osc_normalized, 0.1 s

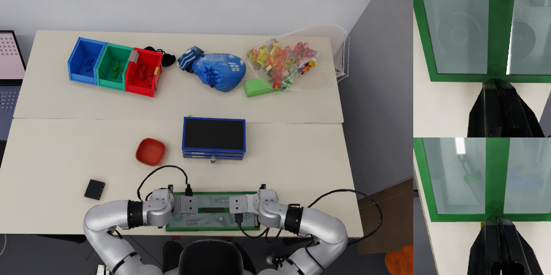R 222 -144 50, 2 0 -100, 100 5 2, 0. L 211 125 48, 3 0 -100, -100 -4 -3, 0. Camera 63 20 1018, 37 0 -93, 3 -100 2

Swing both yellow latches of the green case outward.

[0.006, -0.030, 0.000, 0.000, 0.000, 0.000, 1.00, 0.003, 0.033, -0.002, 0.000, 0.000, 0.000, 1.00]
